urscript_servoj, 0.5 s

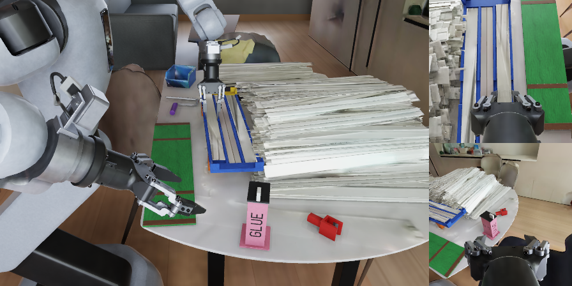R joints -131 49 109 122 51 -35 -56, 299 -432 236, 73 35 -59, 42 -91 -2, 90. L joints 105 51 -41 -114 -65 11 29, 375 205 75, 0 -27 -96, -100 -1 0, 33. Camera 300 -928 604, 7 87 -48, 100 -7 1
servoj([-2.2921, 0.8539, 1.8953, 2.1345, 0.8931, -0.6170, -0.9769]) # right
rq_move(0) # right
servoj([1.8269, 0.8819, -0.7187, -1.9829, -1.1266, 0.1943, 0.5044]) # left
rq_move(161) # left

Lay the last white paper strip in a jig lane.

servoj([1.8488, 0.8805, -0.7214, -1.9750, -1.1219, 0.1814, 0.4906]) # left
rq_move(191) # left
